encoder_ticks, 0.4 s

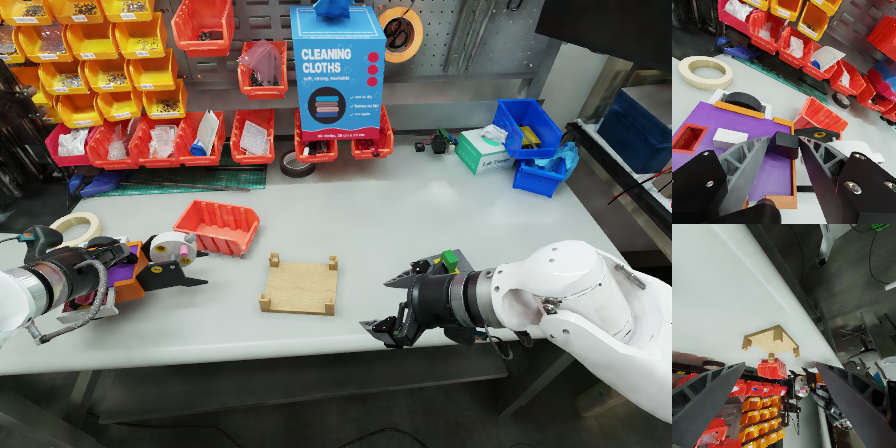R joints -50 -15 58 -130 -100 -57 -8, 410 -88 136, 45 57 -68, -78 62 1, 84. L joints 108 5 -105 -105 -129 22 20, 560 362 130, 80 -17 -58, 10 -91 41, 33. Camera 96 17 658, 68 -8 -73, -12 -99 0
1482,1873,2709,570,912,1400,1962,84,3280,2103,853,851,583,2297,2280,33

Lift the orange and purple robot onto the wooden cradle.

1482,1873,2709,570,912,1400,1962,84,3277,2106,848,852,583,2292,2277,0
